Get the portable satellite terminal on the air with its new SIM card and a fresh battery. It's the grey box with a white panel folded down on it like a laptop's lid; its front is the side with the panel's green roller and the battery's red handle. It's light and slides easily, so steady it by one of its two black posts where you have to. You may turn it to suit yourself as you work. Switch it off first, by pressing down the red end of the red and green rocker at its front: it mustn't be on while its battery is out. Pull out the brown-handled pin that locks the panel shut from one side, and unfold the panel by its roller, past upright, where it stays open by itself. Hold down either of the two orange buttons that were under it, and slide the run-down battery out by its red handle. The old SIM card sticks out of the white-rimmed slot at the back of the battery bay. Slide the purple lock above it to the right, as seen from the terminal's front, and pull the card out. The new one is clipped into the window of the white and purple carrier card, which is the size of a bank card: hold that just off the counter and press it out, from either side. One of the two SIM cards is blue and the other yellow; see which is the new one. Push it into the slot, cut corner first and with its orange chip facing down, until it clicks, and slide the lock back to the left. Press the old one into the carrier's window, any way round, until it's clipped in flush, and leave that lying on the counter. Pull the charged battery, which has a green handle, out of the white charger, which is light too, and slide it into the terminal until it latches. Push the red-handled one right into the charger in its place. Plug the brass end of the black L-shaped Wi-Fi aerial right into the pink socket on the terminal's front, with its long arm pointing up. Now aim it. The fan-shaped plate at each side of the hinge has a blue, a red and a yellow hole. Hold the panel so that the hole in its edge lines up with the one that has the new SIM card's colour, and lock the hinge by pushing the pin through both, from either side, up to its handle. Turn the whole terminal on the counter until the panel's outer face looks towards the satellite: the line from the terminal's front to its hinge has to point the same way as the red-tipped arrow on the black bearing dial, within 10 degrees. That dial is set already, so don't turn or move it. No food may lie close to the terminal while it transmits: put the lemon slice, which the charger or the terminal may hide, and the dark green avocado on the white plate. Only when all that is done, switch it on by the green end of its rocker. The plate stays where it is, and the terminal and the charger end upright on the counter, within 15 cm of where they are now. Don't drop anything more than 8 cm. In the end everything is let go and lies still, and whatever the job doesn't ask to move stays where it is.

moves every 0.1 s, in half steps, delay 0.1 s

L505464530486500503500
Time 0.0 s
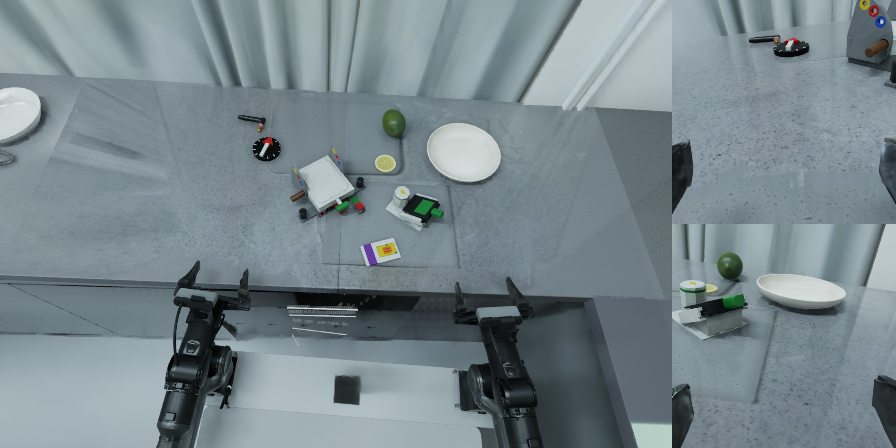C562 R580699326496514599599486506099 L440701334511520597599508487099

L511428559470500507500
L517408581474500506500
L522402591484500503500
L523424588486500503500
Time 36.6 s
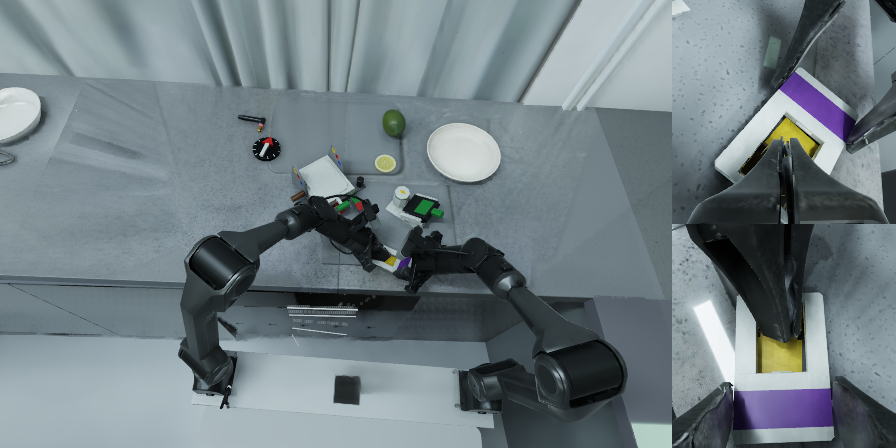C562 R540714341448581527546500589053 L532712346575564483513461409000

R513478485 L500454500
R529474467498504498490 L502462500
R544476452498506496490 L502474500
R564486454498514496490 L500488502
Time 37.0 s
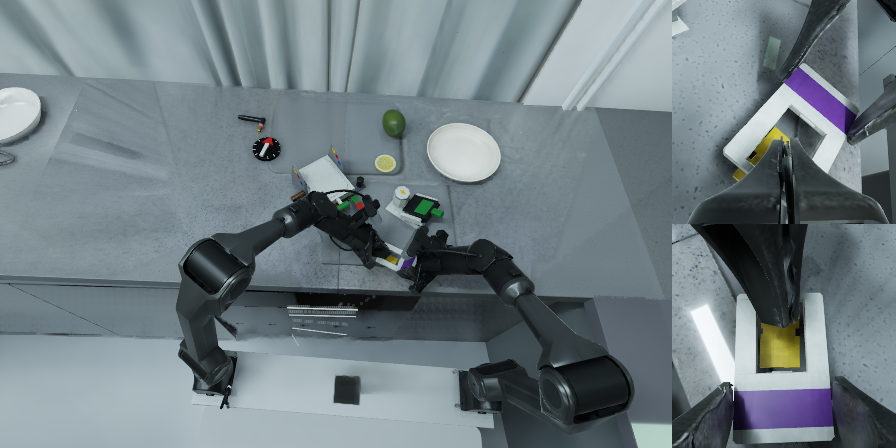C562 R541710340448580529547498588053 L532708345575564483512461409000

R577494463496520496490 L499500506
R576498478496520496490 L497506510
R576514494494522497490 L499502508
R575524508492522497490 L501498508
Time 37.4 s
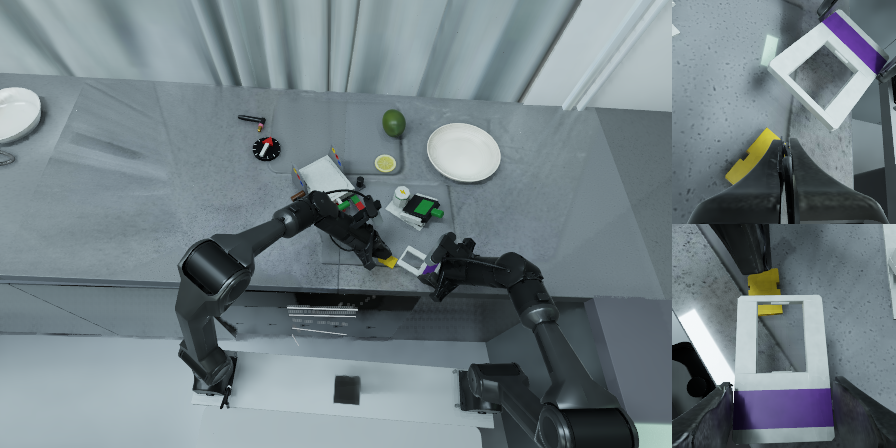C562 R554704335452580537558497582053 L532707344575564482511461408000

R563526515492520497490 L502496506
R536536521492512499490 L502496504
R512546525492506501490 L502496504
R500548528492504501490 L502496502
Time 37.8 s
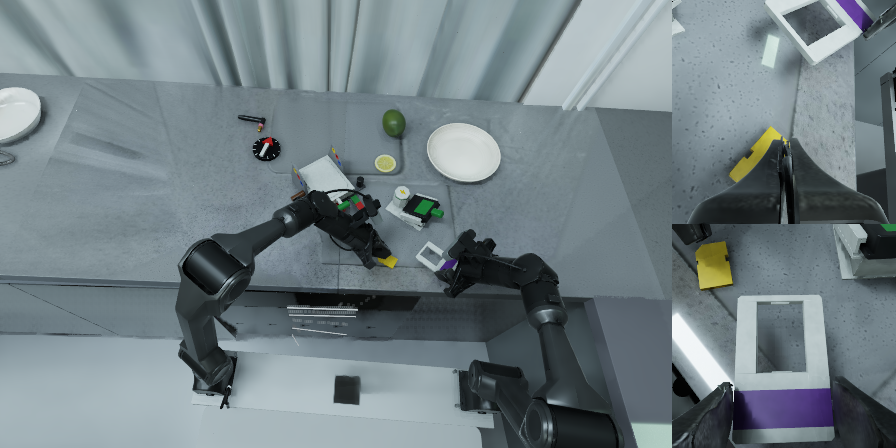C562 R563705338458581541566496575053 L532707345575564482512461409000

R498544526494504502490 L502496502
R496542520494504502490 L502496502
R495540510494502501490 L502496502
R494542504492500501490
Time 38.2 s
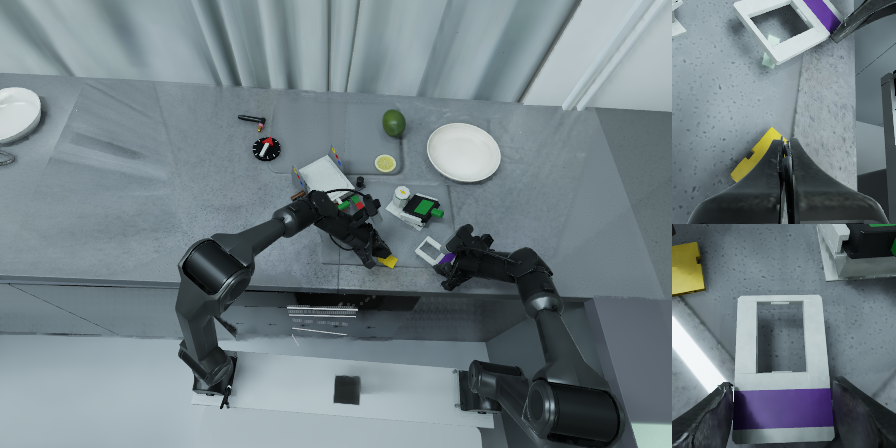C562 R563709343459581542568496574053 L532707345575564482512461409000

R494542499492500501490
R496542496492500501490
R496542496492500501490
R496536496492498501490
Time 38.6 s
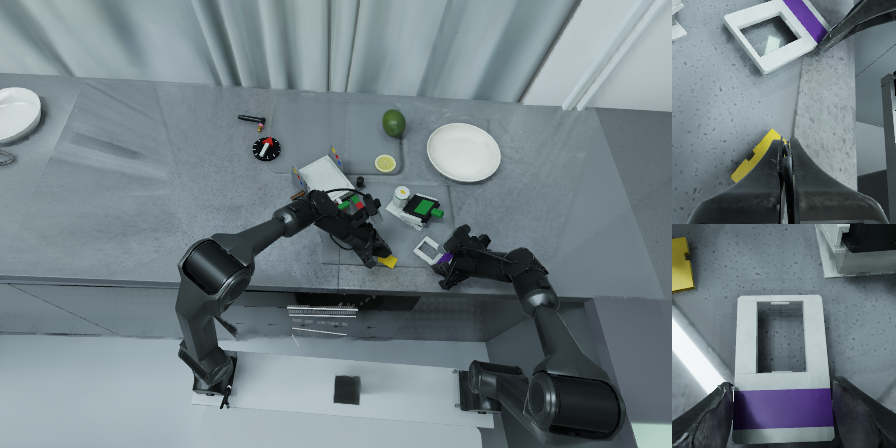C562 R563711343459581543568496573053 L532707345575564483512461409000

R496530494492498501490
R495526492492498501490
R495526490492500501490
R495526492492500501490
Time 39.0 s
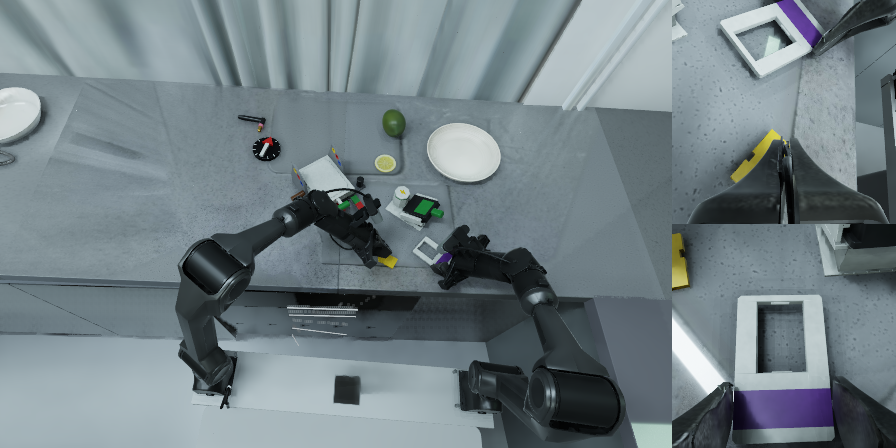C562 R563713344459581543568496573053 L532707345575564483512461409000

R495524492492500501490
R497518492494500501490
R498512494
R500508496
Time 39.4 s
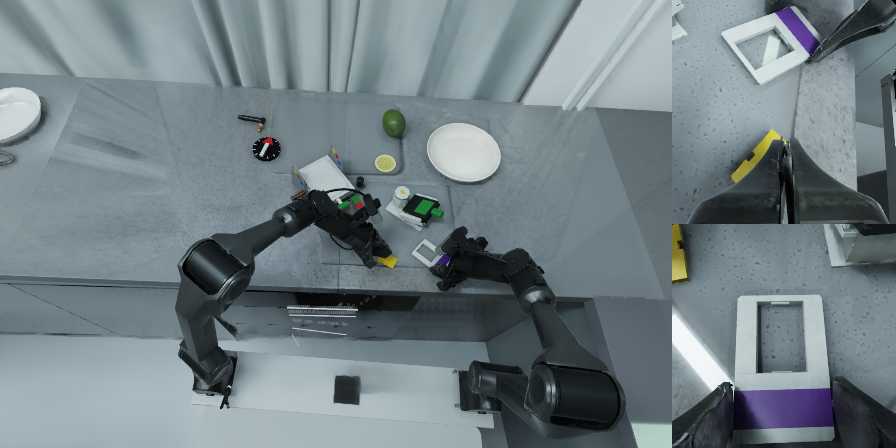C562 R563715343459581541568498573053 L532707345575564483512461409000

R500506496
R500506496
R500506496
R500506496
R500504496
R500504496
R500504496
R500504496
R500504496
R500504496
R500504498
R500504498498498500514 L478480496502496502514
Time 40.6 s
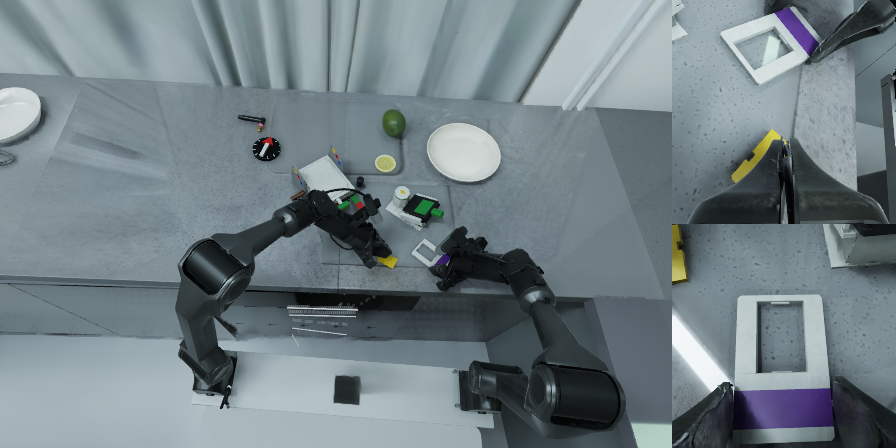C562 R563715344459581541568497573053 L532707345575564483512461409000

R500502498498498500513 L455462492502494504506
R500502498500500500511 L441448489504492506500
R500486498 L429448490507492507500
R500474498 L423454490507492509500
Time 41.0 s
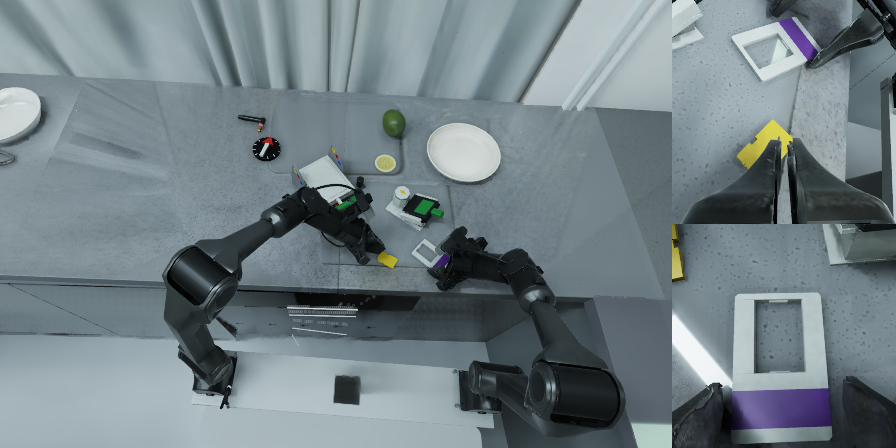C562 R563715344459582541569498573065 L527700346575565488516463408003

R500470498 L435470493505494510505
R498460500 L432480506505492510507
R495448508 L425488518507490511506
R493438515508500501500 L418490525509486513500
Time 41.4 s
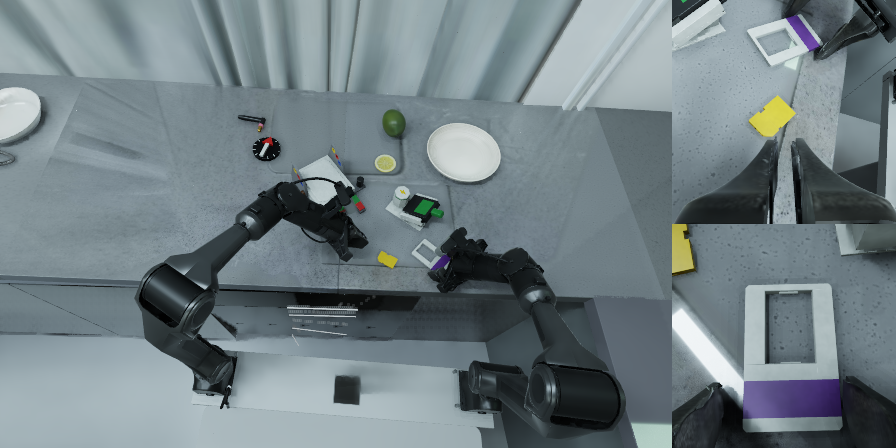C562 R563715342459583537568501573065 L516693346574568494522468408007

R486430519510504501500 L414494533511484513506
R480424522510504501500 L415500537511484513506
R476418526510506501500 L417504541511484513500
R482432522510506501500 L440510531507488511500
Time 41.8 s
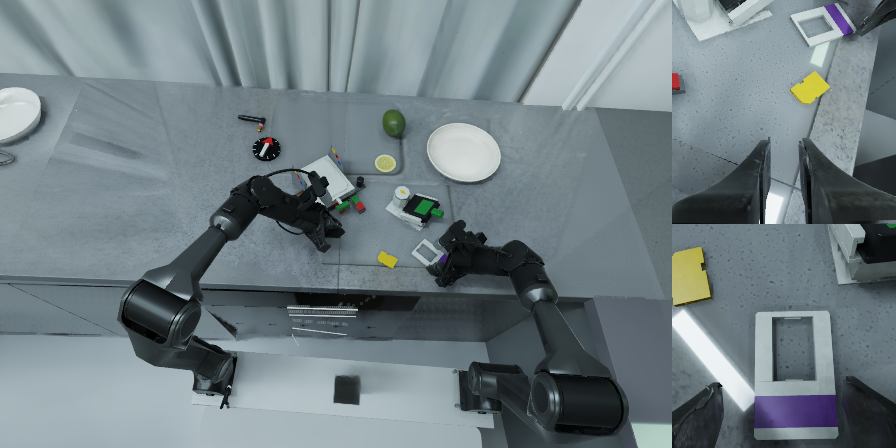C562 R561709343459583537568501573065 L504689351571571503530474408013

R474434526512508503496 L440510531509488511505
R463434533512510503500 L433510536509488511505
R451428542514510503500 L421508545511486513500
R465438539514510503500 L439510535509488511500
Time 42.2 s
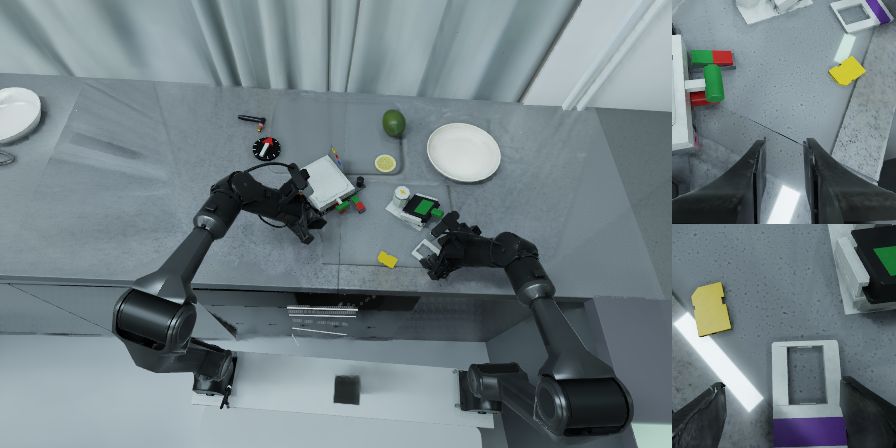C562 R556703344459584536569502573062 L494688357567573512538481410017

R462444543514512503500 L443510539511488511505
R454444550516514505500 L440510547513488511505
R443438557518514504500 L428510556513486513500
R437436562521514506495 L439520563513486513500
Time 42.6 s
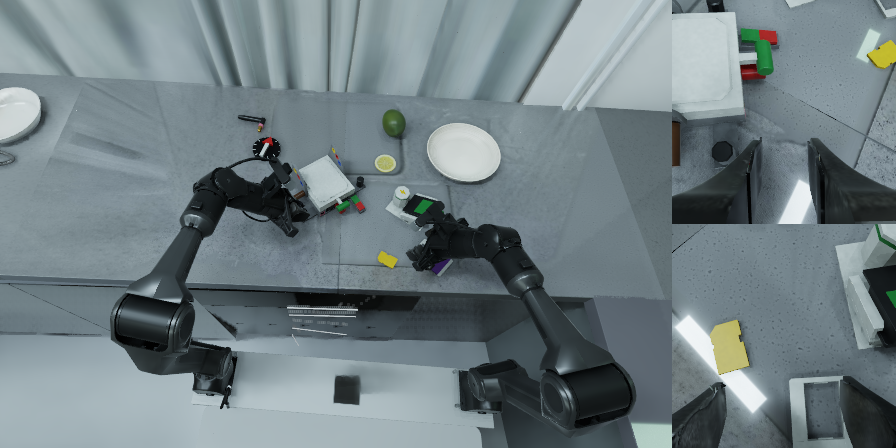C562 R547699347461584536571503570062 L483688363562576521545487412022

R431434566521516506495 L452532568511486511500
R429432566521516508500 L462542569509488511500
R427434568523516508500 L471552567509488509506
R425436568525516510500 L479558562511488509506
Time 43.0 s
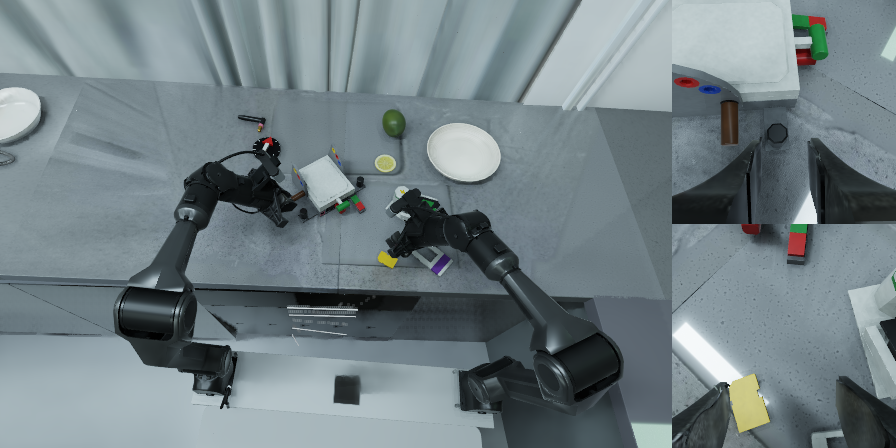C562 R537697353463585538574503567057 L476690370558577527550493414022

R422436571525516510500 L485564559511490509500
R443436559525512510500 L488554543507492507500
R443440559527510512495 L490536527504494506500
R439444559527510514495 L493522515502496504500
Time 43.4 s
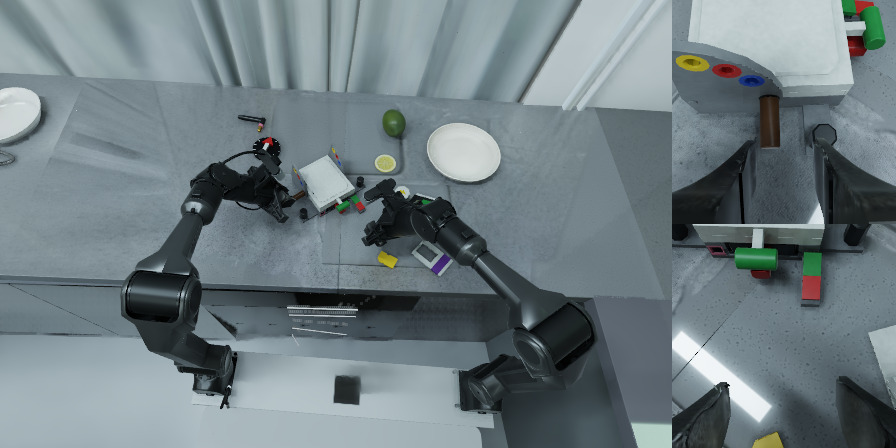C562 R524698359467586540579502561056 L474698378554577533554498416027

R433444562529510514500 L493516511
R448438555529508514500 L495514510
R462440547529506514500 L493516509
R469442543527504516500 L493514509
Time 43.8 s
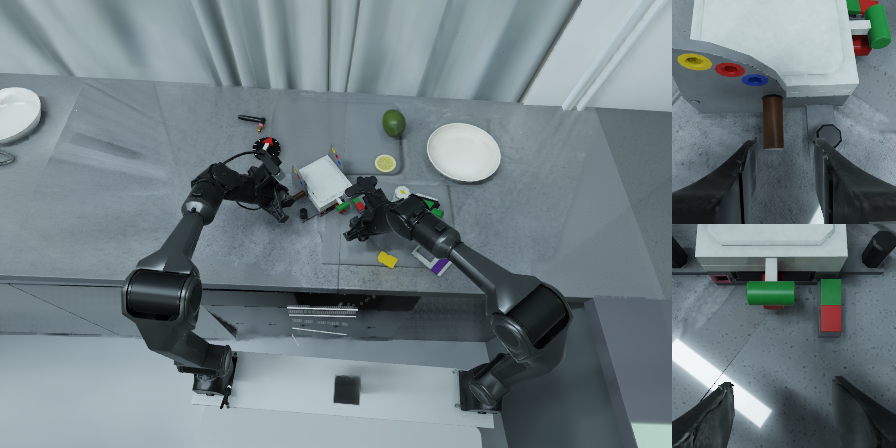C562 R516703364470586542582501558053 L474699378554577533554498416027

R471444541527502516500 L495512506
R473442538529502516500 L496508504
R475436538529500514500 L498504502
R479434536529500514500
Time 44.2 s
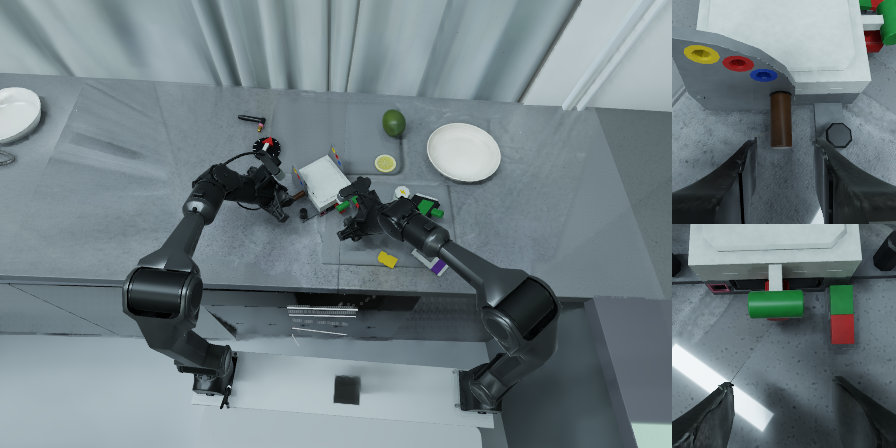C562 R514706365470585543583501556053 L473700379553578534555499417027

R481436534527500514500
R479432534527500516500
R479434532527500514500
R481430532527498514500
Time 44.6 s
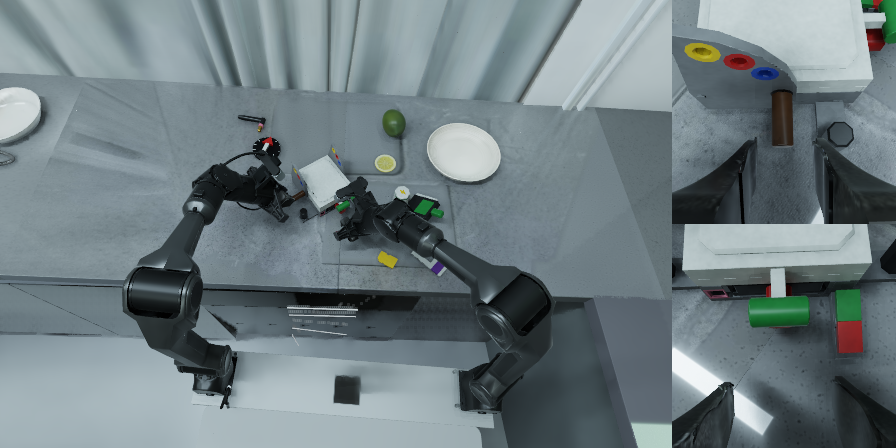C562 R512709367471585544584500555053 L473700379553578534556499417027

R484426529527498514500
R486420529527498514500
R488418527527498514500
R488420527527498514500
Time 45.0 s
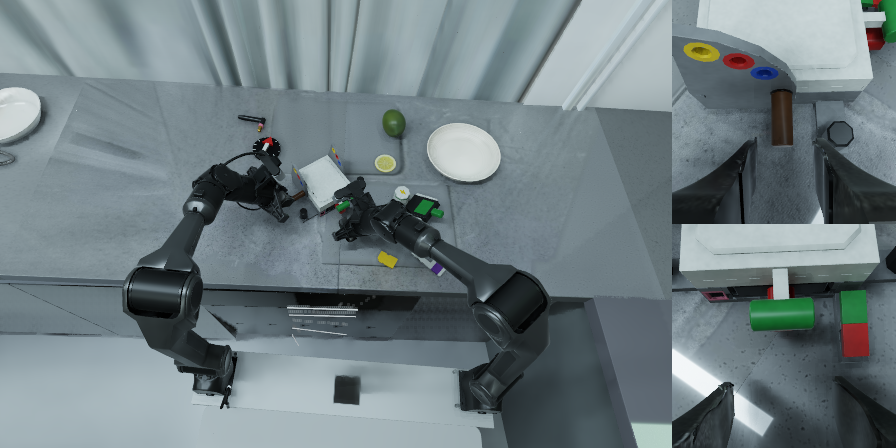C562 R511710367471585544584500554053 L473700379552578534555499417027

R488420527525498514500
R490426523523498512500
R491442517517498511500
R495466510511498507500
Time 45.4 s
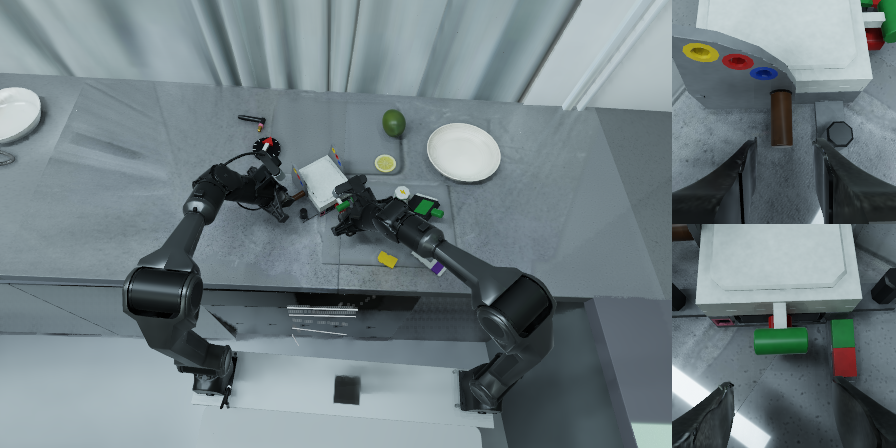C562 R510705369468581550584499555053 L473700379553578534555499417027

R498486504
R500496502
hold
hold
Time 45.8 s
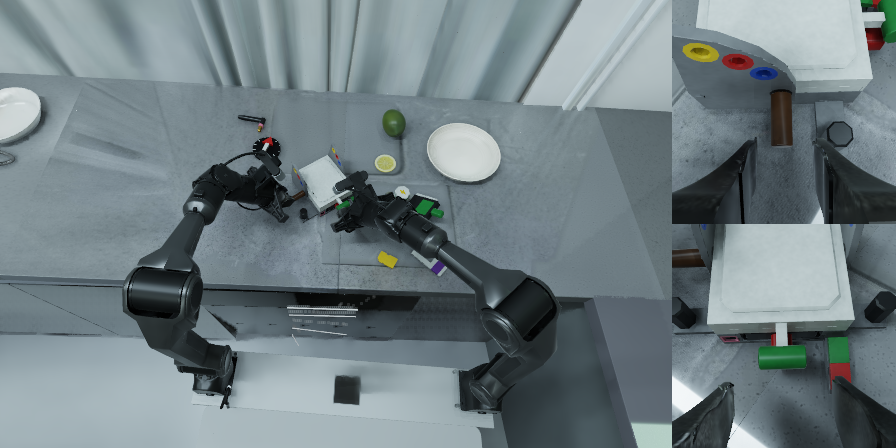C562 R509701370466577553583499555053 L473700379553578534555499417027

hold
hold
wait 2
R495508508 L507508507
R489514517 L513514515
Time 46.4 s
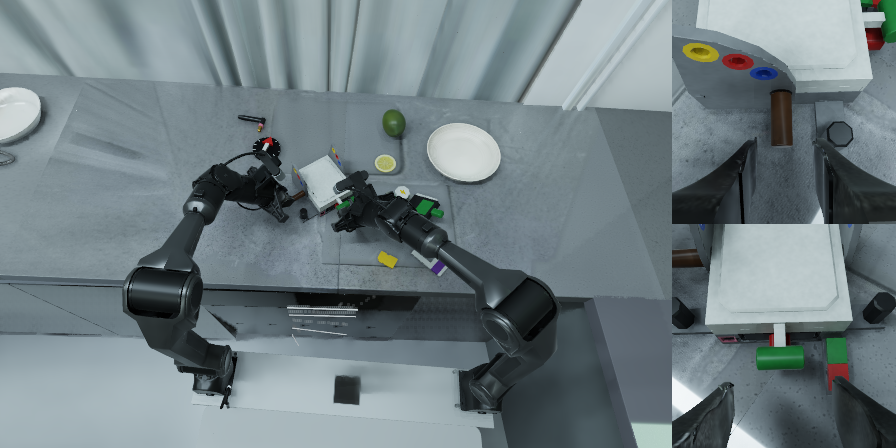C562 R510701371466577553583499555053 L473701379553578534555499417027

R488516519 L515516517
R487524517 L513512517
R489526513 L511508515
R491524513 L511506515
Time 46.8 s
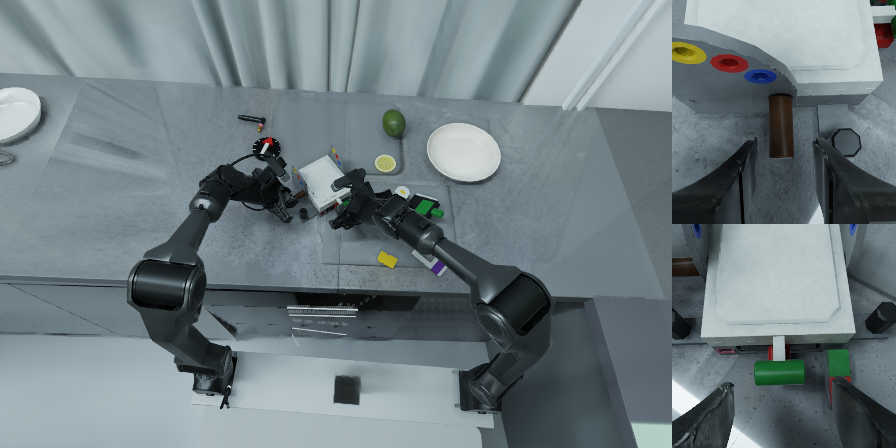C562 R508702373465577554583499555053 L475704381552579533555499416027

R491522511 L511506515
R493520511 L511506513
R493518509 L509504511
R495516508 L509500511
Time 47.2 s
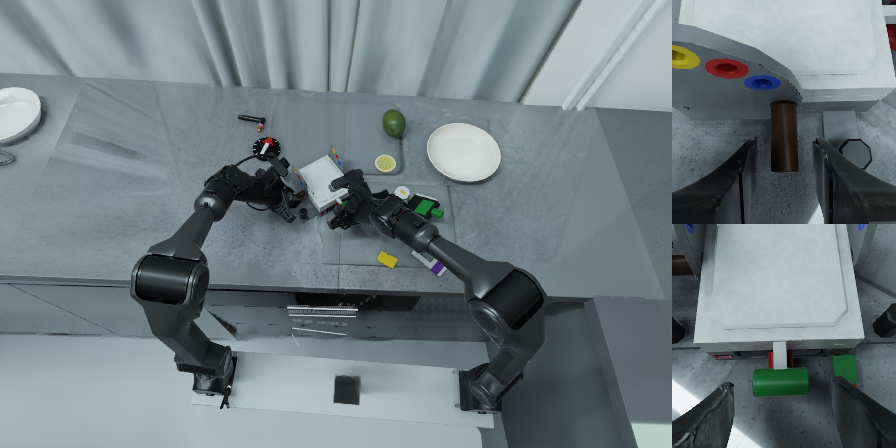C562 R507705375465577553583499555053 L476707382552579533555499417027

R497512506 L507498507
R496508504 L504494506
R498506502500498498460 L502492506506500498472
R498506502500498498460 L502492504504500498472
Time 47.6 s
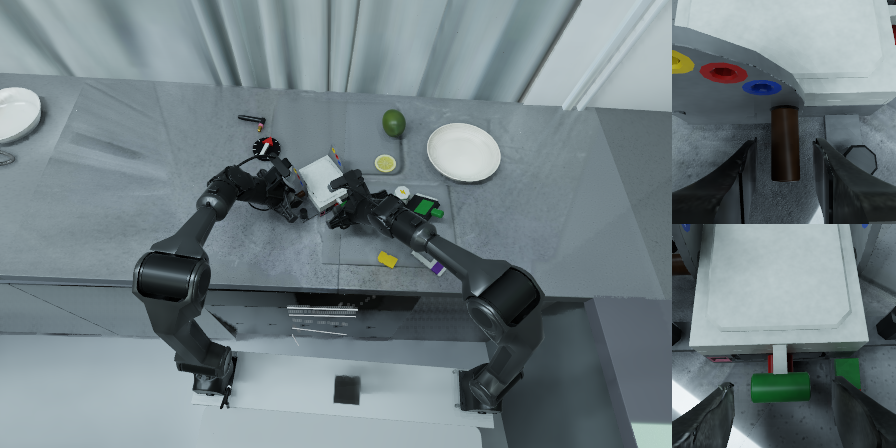C562 R507706375465577553583499555045 L477708383552579533555499417021

R498506502500500498462 L502492504504500500486
R498506502500500498469 L500494502504500500487
R498506502498500500469 L500492502502500500487
R498506500500500498469 L502494502502500500487
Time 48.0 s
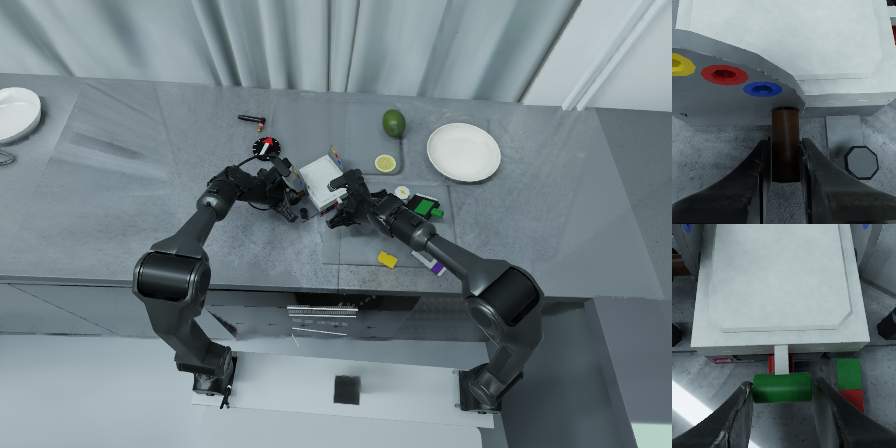C562 R506706376465577553583499556031 L477707383552578534555499417013

R500506500 L502494500
R500504498 L502494500
R500504498 L502494500
R500504498 L502494500
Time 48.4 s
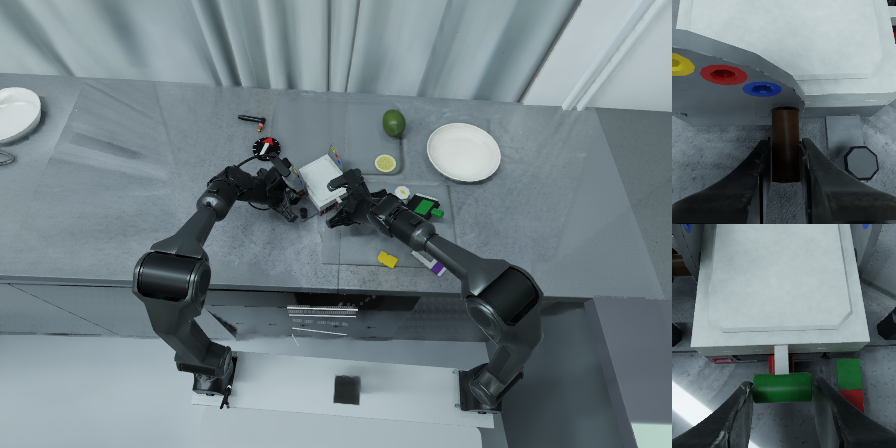C562 R506706376465577554583499555031 L477708383552578534556500417013

R500504498 L502494500
R500504498 L502496500
L502496500
L502496500
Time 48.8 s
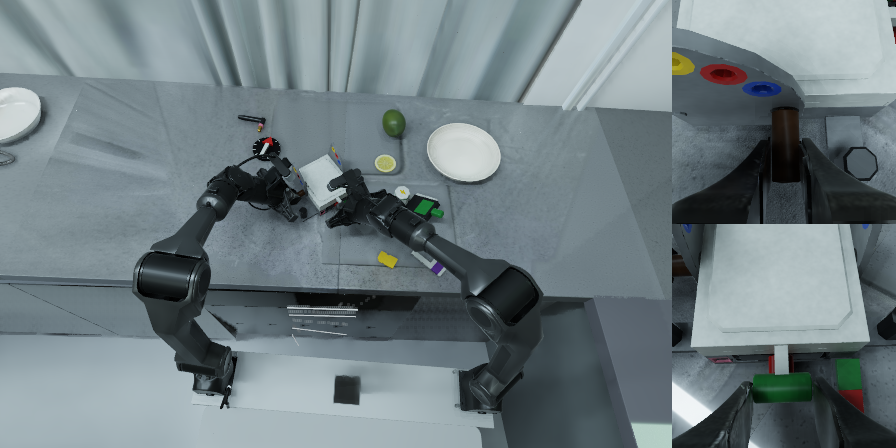C562 R506706376465577554584499555031 L477707383552578534556500417013

L502496500
L502496500
L502496500
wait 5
R506508501498502500490 L498502496
R510514505498504500490 L494506495
R508514505 L483506487
R508512505 L474508480
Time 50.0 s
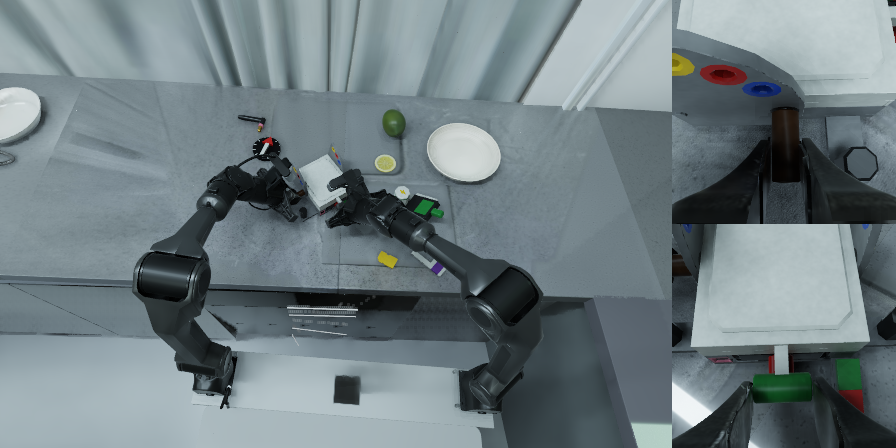C562 R506706376465577554583499555031 L477707383552578535556500417013

R508512505 L468506479
R515512507498506500490 L474506482
R519512508496508500490 L476508482
R523512510496510500490 L476508480
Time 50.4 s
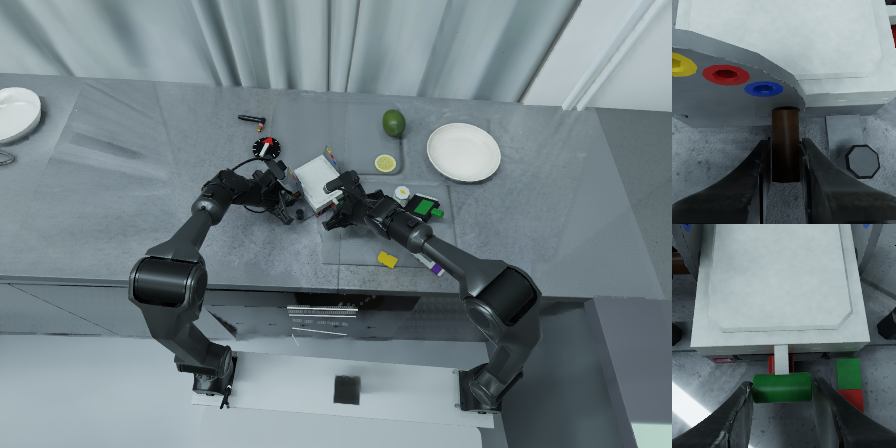C562 R504706375464576554582498558031 L475707382552577536556501417013

R523512510496510500490 L474510478
R525512510494510501490 L472510478
R529512512494512501490 L472510476
R531514513494514501490 L472512478
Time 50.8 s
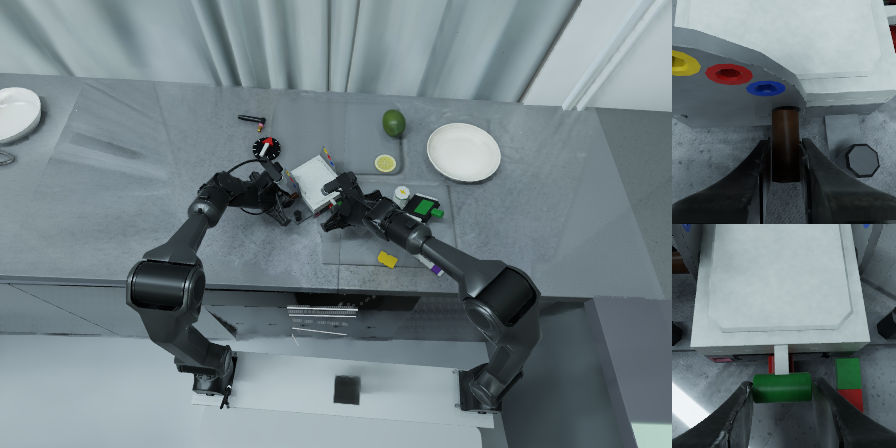C562 R503706374463575554581497559031 L473707381552577537557501418013

R533514515492514501490 L476512480
R537514515492516501490 L481512484
R540514517492516501490 L483512483496504502490
R540514517492516501490 L483512483496504502490
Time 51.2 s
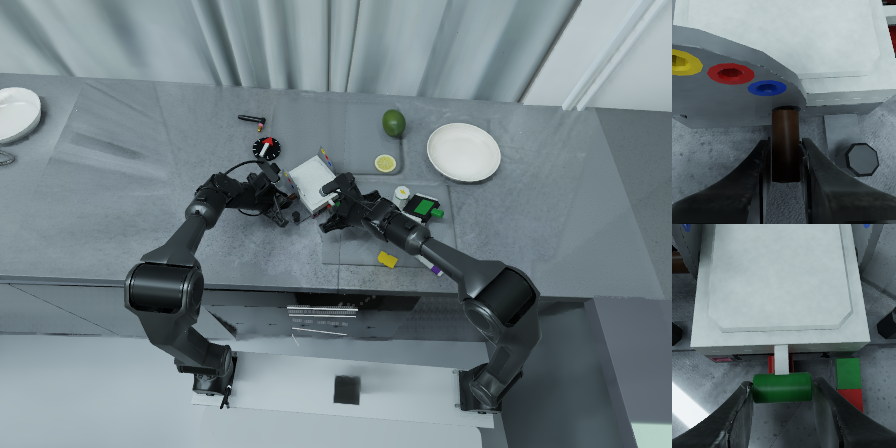C562 R502706374462575554580497560031 L472707380552577537557501418013

R540514517492516501490 L483512483496504502490
R540514517492516501490 L483512485496504502490
R540514517492516501490 L483512485496504502490
R540514517492516501490 L483512485496504502490
R535512515492514501490 L495506492496504502490
R533512513492512501490 L506500499496504502490
R531510511492510501490 L512496505
R531510511492510501490 L508498505
R527510508492510499490 L510504505
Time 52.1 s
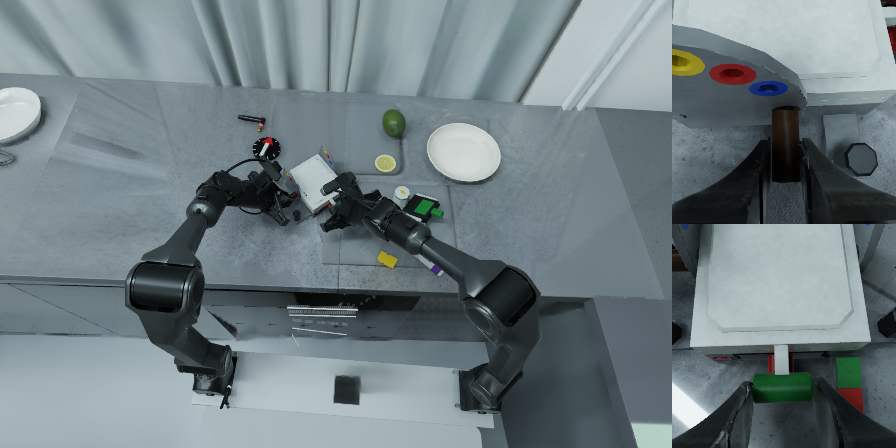C562 R503706375462575554580497560031 L473706381552577537557501418013

R525510506492510499490 L512508505
R522510504492508501490 L515510507
R520510502494508501490 L515512509
R516510503494508501490 L517512509
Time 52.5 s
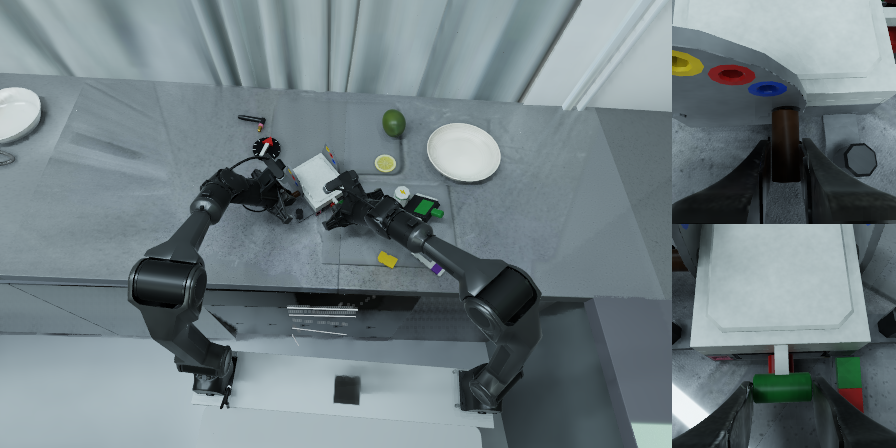C562 R504706375463576554581497559031 L474706382552578536556501417013

R512508499494506501490 L517510509
R510508497496504500490 L514508505
R508508495 L510506501
R504508496 L508506499
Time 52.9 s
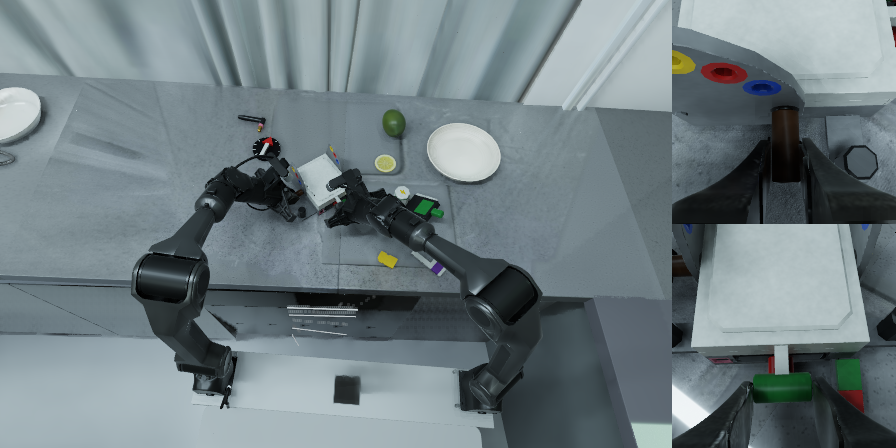C562 R505706376464576554583499556031 L476707384552578536557501418013

R503508494 L506506499
R503508494 L506506498
R503508494 L504504498
R501508494 L504504498
R501508494 L504504498
R501508494 L504504498
R501508494 L502504498
R501508494 L502504498
R501508494 L502504498
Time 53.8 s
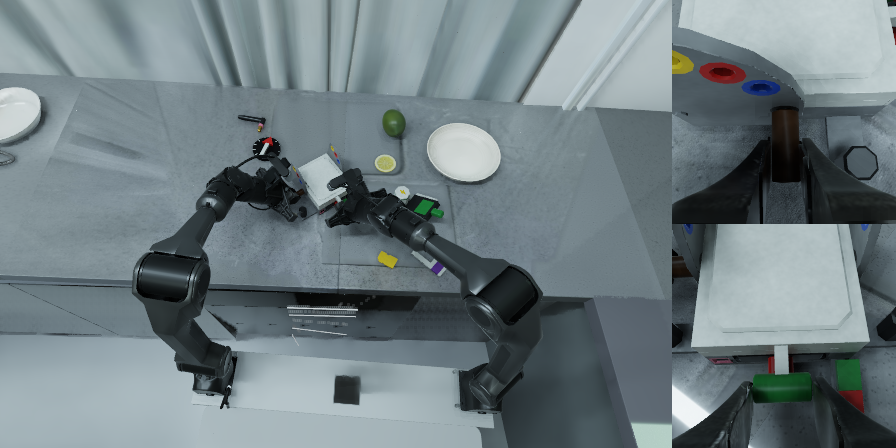C562 R506706377464576555583499556031 L477707384552578536556501417013

R501508494 L502504498
R501508494 L502502498
R501508492 L502502496
R501508492 L502502498
R499508492 L500502496
R499508494 L500502496
R499508494
R499508494
R499508494
R499508494
R499508494
R504512496498504498490 L498504496
R508516499498508498490 L494504495
R508516499496508498490 L483504485
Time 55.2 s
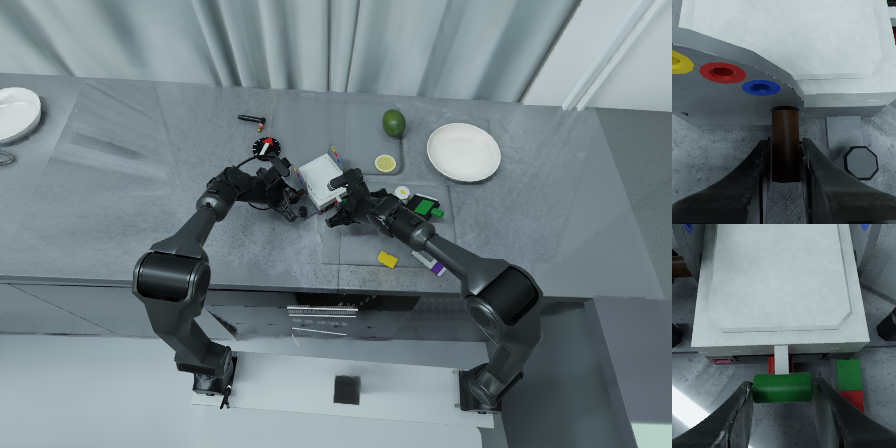C562 R506706377465576555583499555031 L477707384552577536556501417013

R506516499496506498490 L472506480
R508516501496506498490 L466506477
R510516503496506500490 L470506480
R515516507496508498490 L470506480
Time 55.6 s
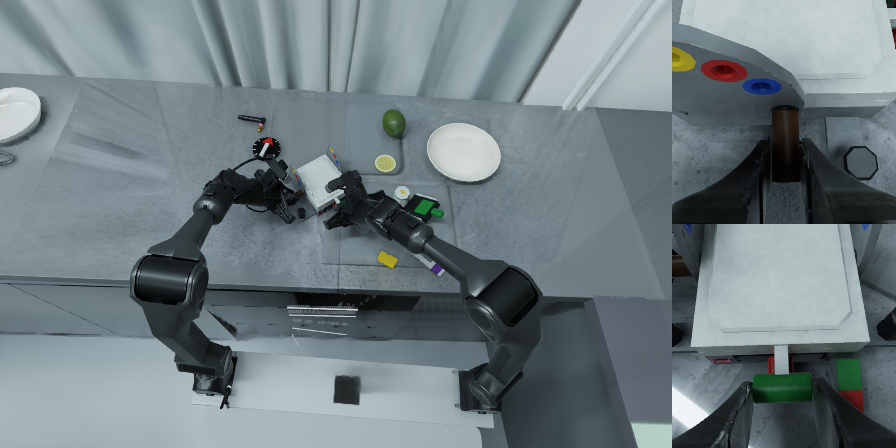C562 R505706376465576555583499555031 L476707383553577537556501417013

R517516509496508498490 L468506481
R519516508496508498490 L466506479
R521516510496510498490 L466508477
R523516512496510498490 L466508477496502504490
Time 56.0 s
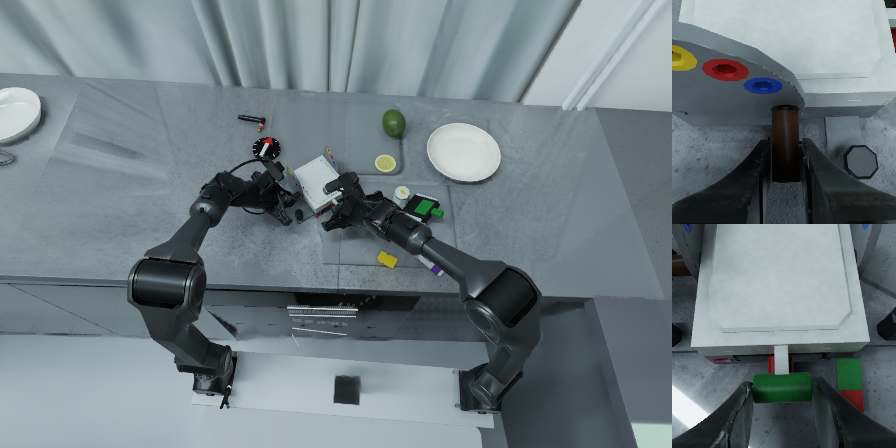C562 R503706374464575555582498557031 L474707382553576537557501418013

R527516514496512500490 L466508479496502504490
R530516518494512499490 L470508480496502504490
R530516518496512498490 L477506484
R527516514496510496490 L483506489
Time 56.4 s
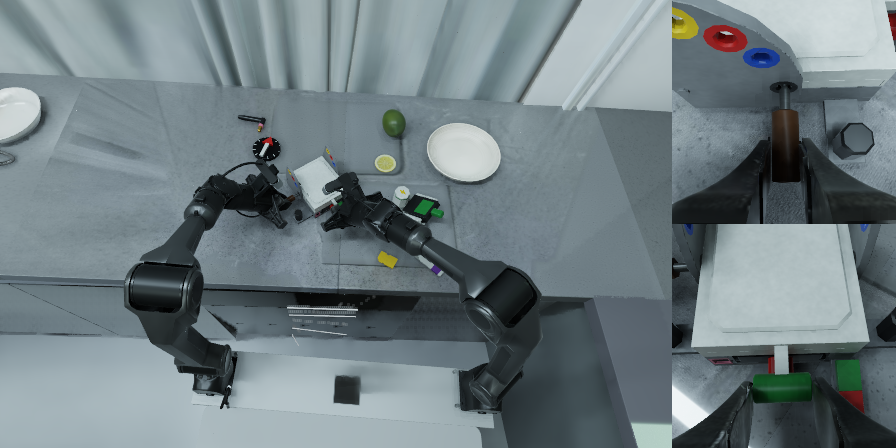C562 R503706375464575555583499556031 L471708380553577537557500418013

R525516512496508498490 L485504491
R525516512496508496490 L487504491
R525516512496508496490 L489504493
R521516508496508496490 L494506499
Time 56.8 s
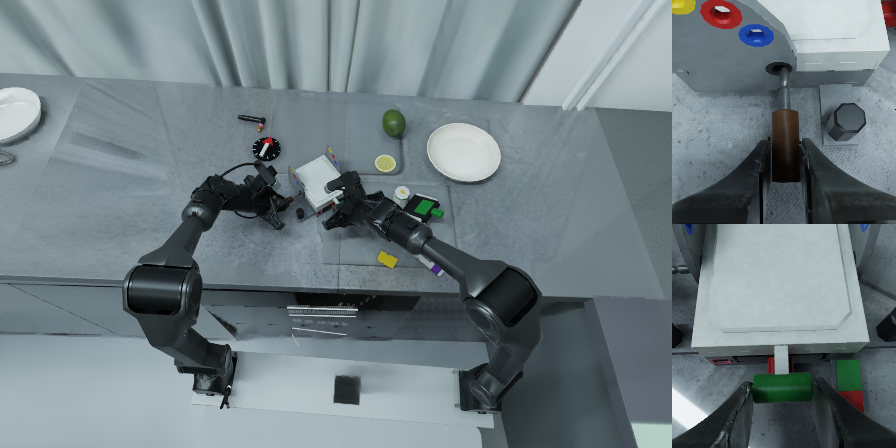C562 R504706375464575556583499555031 L470707379553577536556501417013

R514516503496506496490 L489506511
R512516501496504496490 L489504513502492502490
R512516499496502496490 L491504513502494502490
R510514499496502496490 L493504511
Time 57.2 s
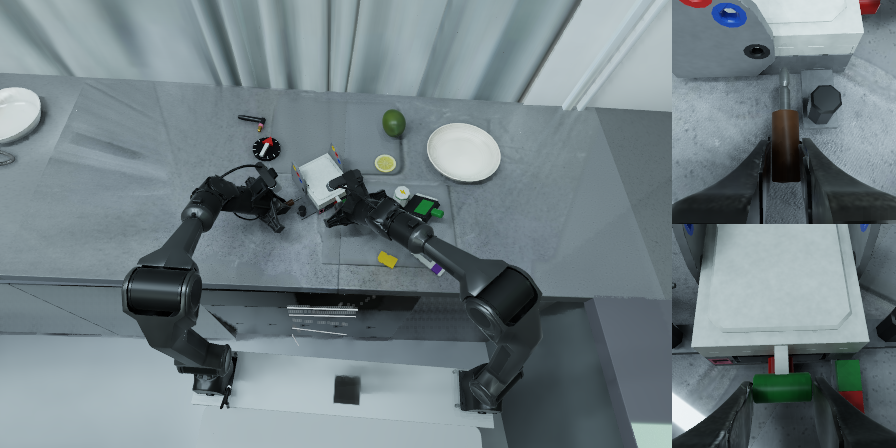C562 R505706377465575556585499553031 L471707377554578533553499415013

R510514499496502496490 L495504508
R510516499496502496490 L497504506
R510516499496502496490 L496502504
R510514499496502496490
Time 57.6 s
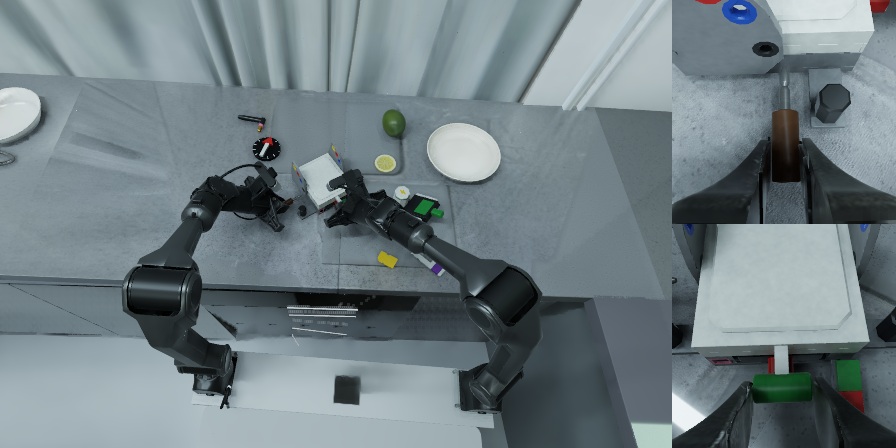C562 R506706377465575556585499553031 L470708378553578535555501416013

R510516499496502496490
R510516499496502496490
R510514499496502496490
R508498497498500498490 L486502501498500502490
R504482498 L470506501
R502466498502498500490 L460518507494500504490
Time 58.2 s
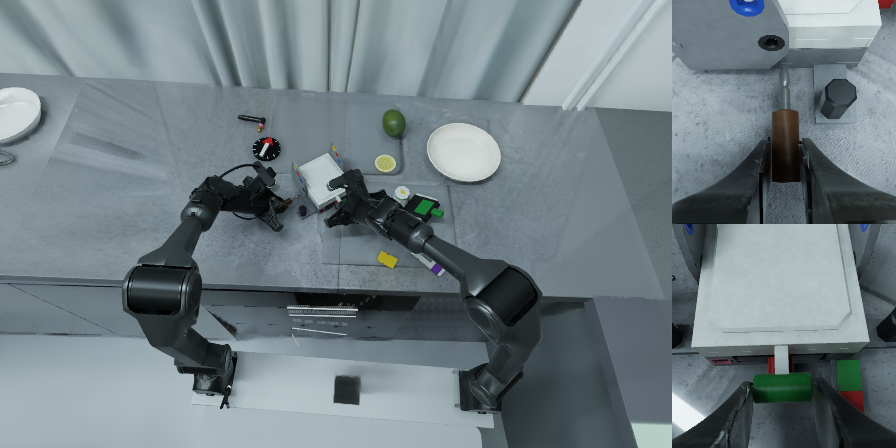C562 R506706377465575556585499553031 L468708378552578535556500417013

R500450496504498502490 L459528513495502506490
R492436501508496505490 L475536510495504506490
R488422503511496507490 L488536505498506504490
R483408509515496511490 L498522500
